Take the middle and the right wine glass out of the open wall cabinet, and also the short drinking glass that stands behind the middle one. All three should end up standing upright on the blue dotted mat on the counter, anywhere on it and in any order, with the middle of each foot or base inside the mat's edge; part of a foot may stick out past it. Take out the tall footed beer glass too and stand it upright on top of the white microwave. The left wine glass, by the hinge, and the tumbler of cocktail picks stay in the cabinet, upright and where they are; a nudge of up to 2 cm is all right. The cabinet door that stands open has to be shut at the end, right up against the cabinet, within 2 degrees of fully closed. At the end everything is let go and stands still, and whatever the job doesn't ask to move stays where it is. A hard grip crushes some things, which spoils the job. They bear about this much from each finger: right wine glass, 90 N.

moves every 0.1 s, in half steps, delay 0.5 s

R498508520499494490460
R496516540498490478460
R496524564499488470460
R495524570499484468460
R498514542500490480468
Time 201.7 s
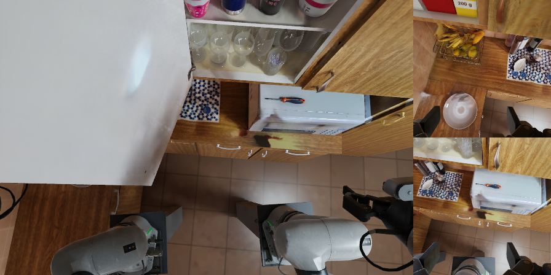C579 R589654251495589546600501510089e585674135 L366687287496588547600500509089e434627155

R496514540500492480478
R497516550499486470488
R496518546498490478500
R495516548498492480500
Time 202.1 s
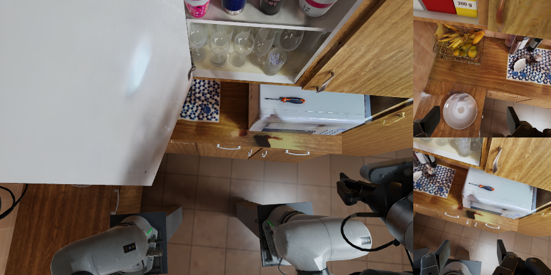C579 R588657260506589545597485518061e586670136 L366687287496588547600500509089e434627155

R499512550501486472500
R496516542500490478500
R496520546500490480500
R497512548499486472500
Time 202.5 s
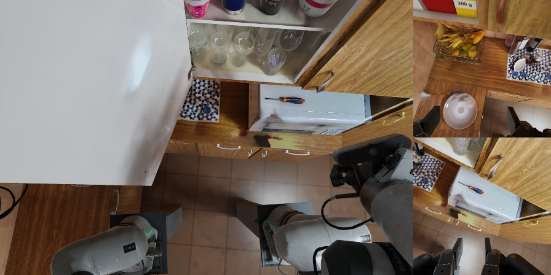C579 R587661269518587545591468526034e588665138 L366687287496588547600500509089e434627155

R488526567499482466500
R488530567497482466500
R489522555499480468500
R485524551499478468500
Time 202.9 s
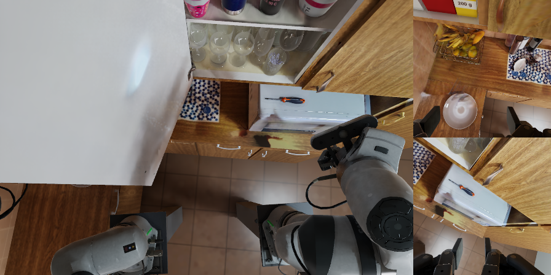C579 R586664279528584547582454534034e588657141 L366687287496588547600500509089e434627155

R483526553499476470500
R483524549499478470500
R480524544499476470500
R478524540497476470500
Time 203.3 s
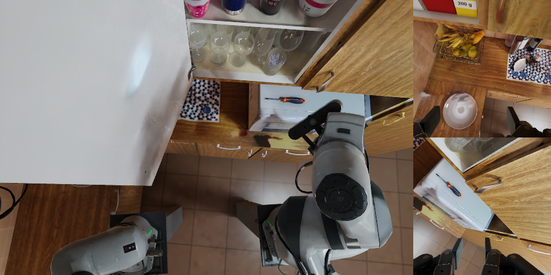C579 R584669291541576550563437544034e588649145 L366687287496588547600500509089e434627155

R476526536497474472500
R473524534497474474500
R473524530497472474500
R473526526497472474500e510480519
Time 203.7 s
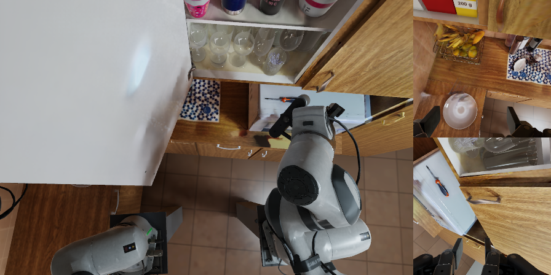C579 R580674301548566557538425554034e587643149 L366687287496588547600500509089e434627155

R469526525496472476500e512480519
R468526523494472475500
R470524523494472475500
R472524523496472476500
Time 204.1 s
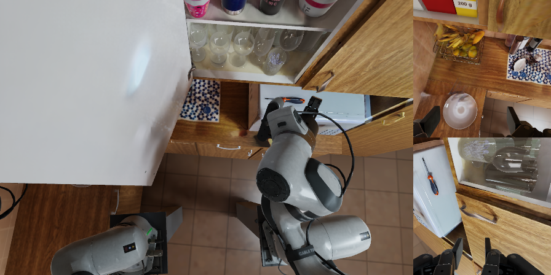C579 R574680309549557566507422562034e586638154 L366687287496588547600500509089e434627155

R470526521496472476500
R470526521496472476500e494478524
R470524523494470475500e495474528
R470526523494470475500
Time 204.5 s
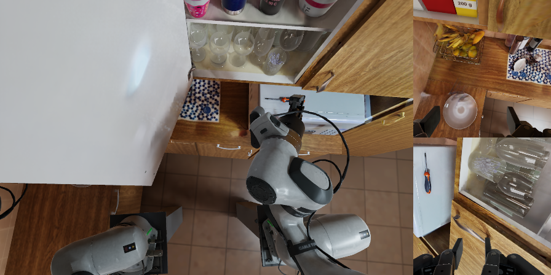C579 R568684313545551573482425564034e587634157 L366687287496588547600500509089e434627155

R470524523494472475500
R470524523496472476500
R469524525496472476500
R470526523496472476500
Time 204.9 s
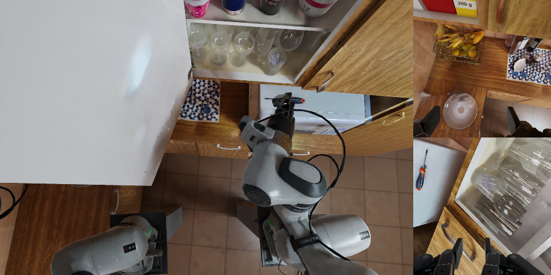C579 R561690317538546580455433559034e584631161 L366687287496588547600500509089e434627155

R468524523494472475500
R468524523494470477500e489470551
R469524525494470477500
R469526525496472478500
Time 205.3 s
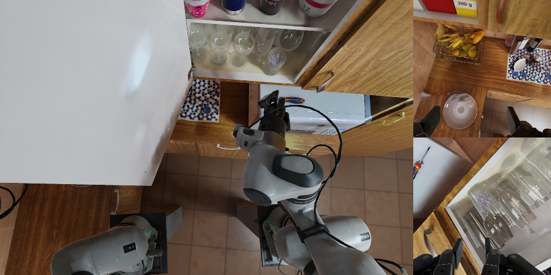C579 R555695321528543586431446549034e581625167 L366687287496588547600500509089e434627155

R467524525496472476500
R466524523494470475500
R468524521494470477500
R470524523494472477500
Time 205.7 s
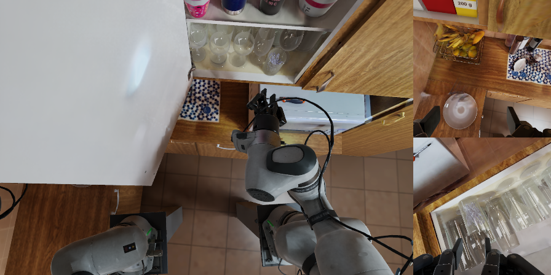C579 R548700325517543589414463534034e577620176 L366687287496588547600500509089e434627155

R467528529496472476500
R465530533494472475500
R474526546497484488500
R485520549498494496500
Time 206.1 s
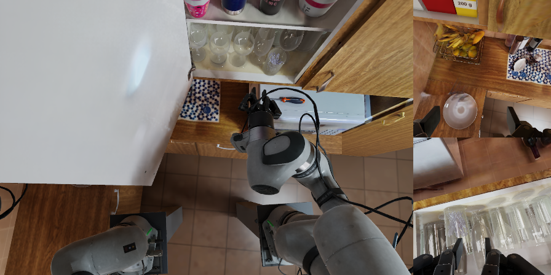C579 R541706330506544590403481515034e576615188 L366687287496588547600500509089e434627155

R488514543
R489512533
R492506521500498500500
R494508520
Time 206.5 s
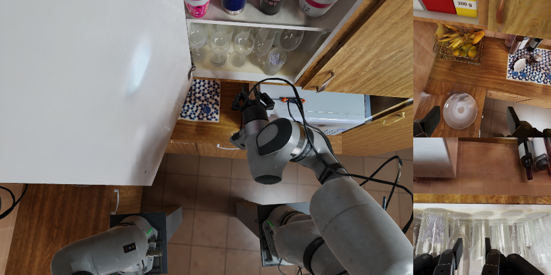C579 R534712337496547588400499496034e575611202 L366687287496588547600500509089e434627155

R496506518
R496506518
R496506516
R496506516
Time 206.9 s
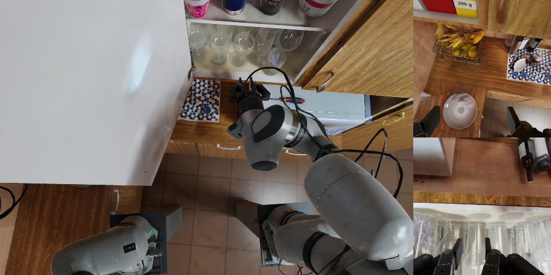C579 R532715343495547588400500495034e574610212 L366687287496588547600500509089e434627155

R496506516
R496506516
R499502510
hold
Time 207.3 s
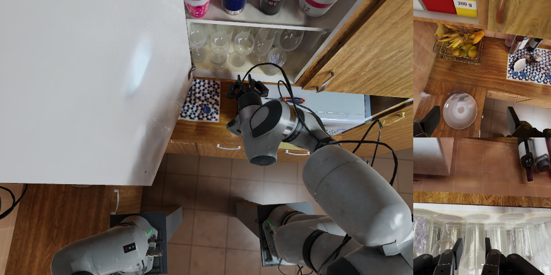C579 R531716346495547588400500494034e574610216 L366687287496588547600500509089e434627155

hold
hold
hold
R500508522
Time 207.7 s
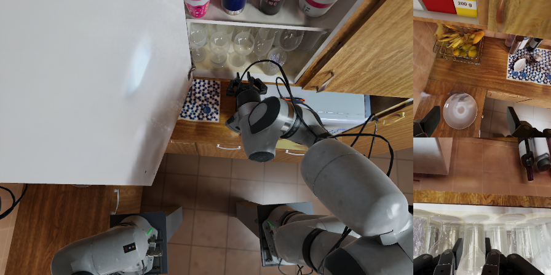C579 R531717349495547588400500494034e573611219 L366687287496588547600500509089e434627155

R498514544
R496520560
R497516556
R497506530
R498504526
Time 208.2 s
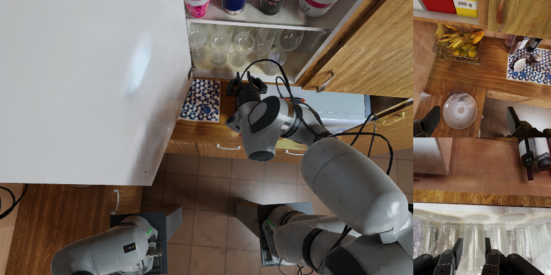C579 R531717350495547588400500494034e573611221 L366687287496588547600500509089e434627155

R497506528
R497508536
R498508524
R498502516
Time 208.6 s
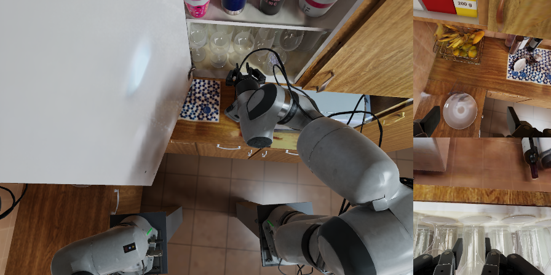C579 R531720360495547588400500494034e572612232 L366687287496588547600500509089e434627155

R499500514
R498504516
R498506516
R499504514
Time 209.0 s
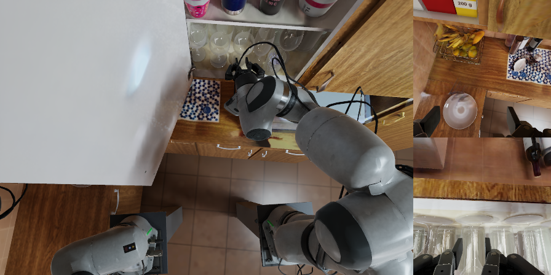C579 R530722365495547588400500494034e572614237 L366687287496588547600500509089e434627155

R498502516
R499502510
R500502504
hold
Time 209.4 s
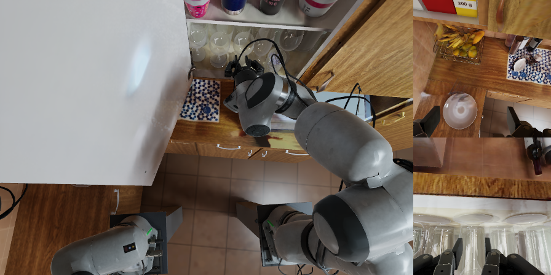C579 R530722368495547588400500494034e572614239 L366687287496588547600500509089e434627155

hold
hold
R500500500500500498466
R500500500500500498466
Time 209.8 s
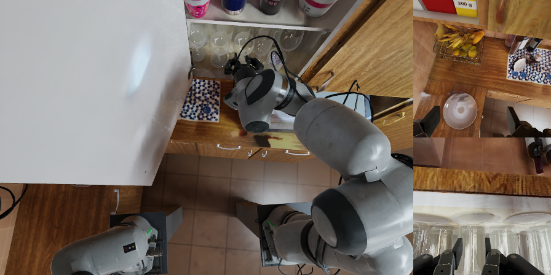C579 R530722371495547588400500494034e572615242 L366687287496588547600500509089e434627155

R500498500500500500469
R500498500500500500479
R500498500500500500489
R500498500500500500491
R500488500500500500491
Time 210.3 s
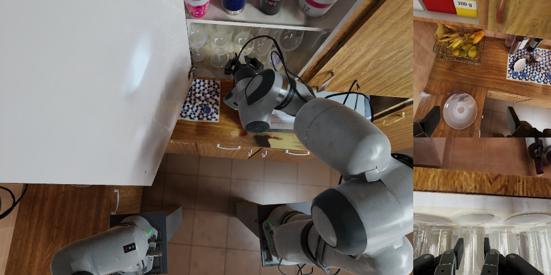C579 R530722371495547588400500494021e572615242 L366687287496588547600500509089e434627155

R500480500500500500491
R500484500
R502496500
hold
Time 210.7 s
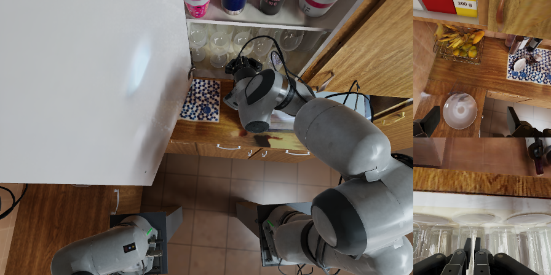C579 R530722371495547588400500494009e572615241 L366687287496588547600500509089e434627155

hold
hold
hold
R494500479
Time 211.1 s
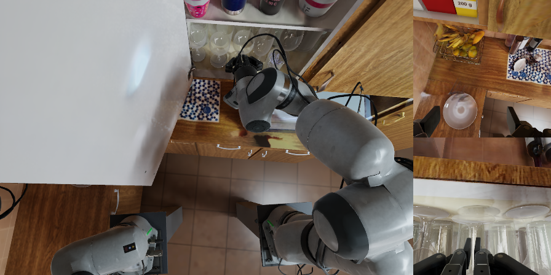C579 R530720370495547588400500494009e572615240 L366687287496588547600500509089e434627155

R488500455
R482496436
R484494436
R483496442
R483498442
R481496442
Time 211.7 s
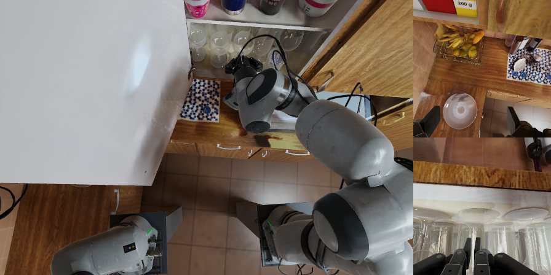C579 R529720368494548588400500493009e572614239 L366687287496588547600500509089e434627155

R484496440
R483502442
R481508444
R482524452
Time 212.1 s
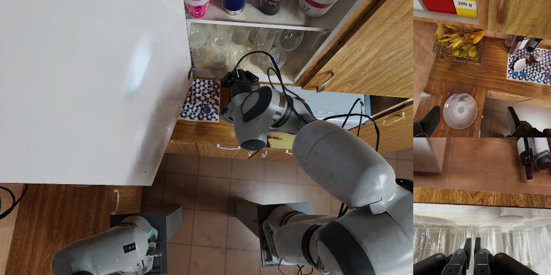C579 R525720356494548588400500493009e572612229 L366687287496588547600500509089e434627155

R484536458
R489548473500498500491
R487556485
R492560497502496500491
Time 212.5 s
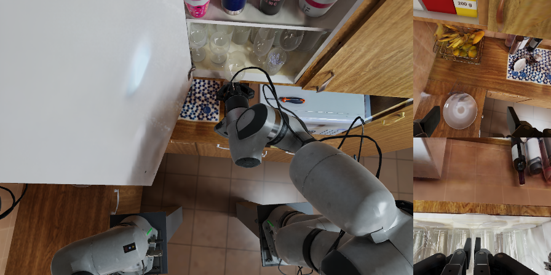C579 R521720344494548588400500493009e572611220 L366687287496588547600500509089e434627155

R492560501
R492558501
R492558501500498502491
R490560501
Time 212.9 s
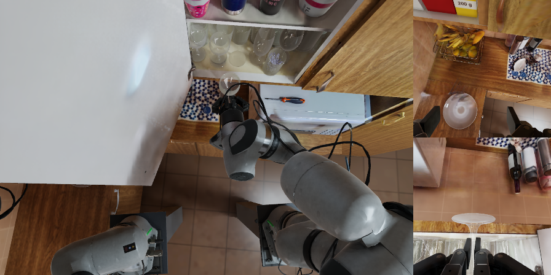C579 R518728336494548588400501493009e570611221 L366687287496588547600500509089e434627155

R492560503500496502491
R492558503
R490558503502496500491
R492558503
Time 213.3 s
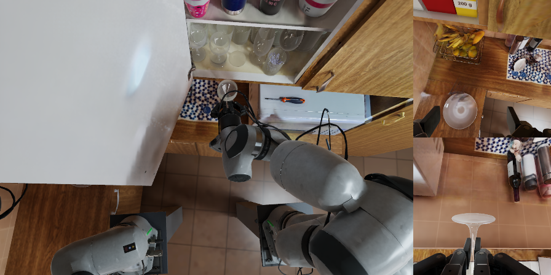C579 R517741335493548588400501492009e567613232 L366687287496588547600500509089e434627155

R492560503500496502491
R493560507
R493558509
R493560509502498500491
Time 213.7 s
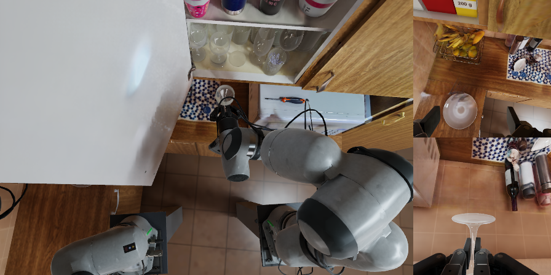C579 R516753336491548587401501490009e564618245 L366687287496588547600500509089e434627155

R491560509
R494558516
R492558517500498502491
R492558519
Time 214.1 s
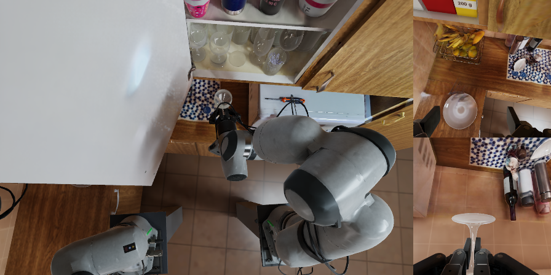C579 R515767337490548587401501488009e560626258 L366687287496588547600500509089e434627155

R494558520e475548534
R494556522e471548529
R492554521502496500491
R494556524
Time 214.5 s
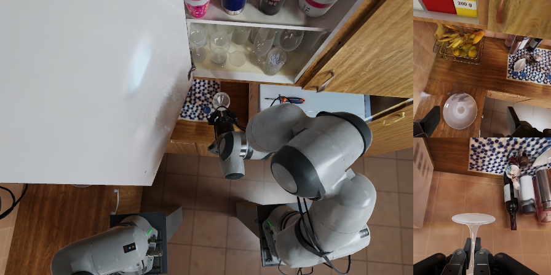C579 R514778339489548587401501487009e557635268 L366687287496588547600500509089e434627155

R500558526
R496556526
R494554526e470548515
R496556526e467550511
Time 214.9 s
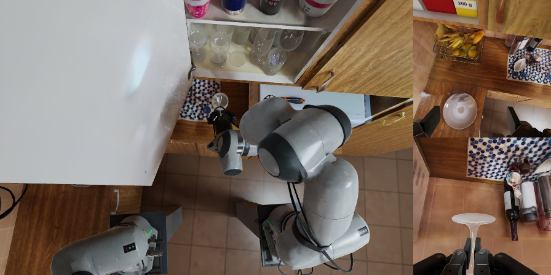C579 R513790343488548587401501486009e553645276 L366687287496588547600500509089e434627155

R490556523
R492556523
R502558526
R497556528e472554503
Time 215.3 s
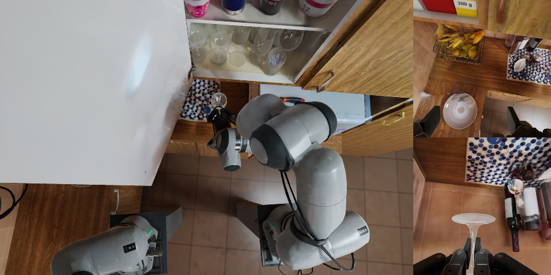C579 R513802348488547587401501486009e551656282 L366687287496588547600500509089e434627155

R494556526e462552496
R490554525
R494558524
R503560526
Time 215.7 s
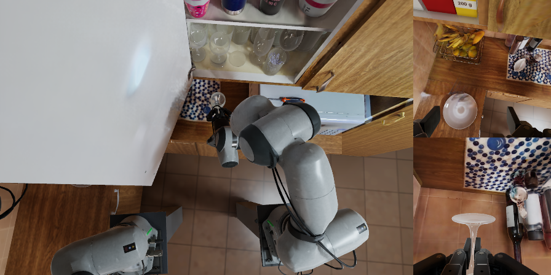C579 R513815353488547587401501486009e545668284 L366687287496588547600500509089e434627155

R497558528e476560494
R492556525e465558485
R490556523
R494558524498498502491
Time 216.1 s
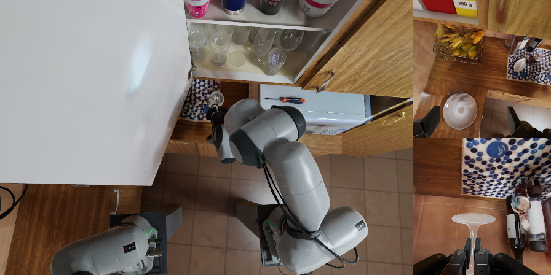C579 R511825358487547587401501485009e541678285 L366687287496588547600500509089e434627155

R505560529
R501558528e485568485
R492558521e474572473
R487556513
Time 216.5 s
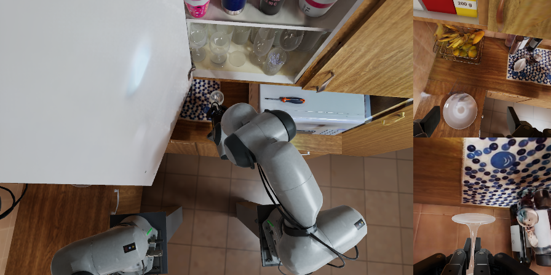C579 R511836363487547587401501485009e538691285 L366687287496588547600500509089e434627155

R493550511
R511540513
R503530508e498540484
R492524501e486534479
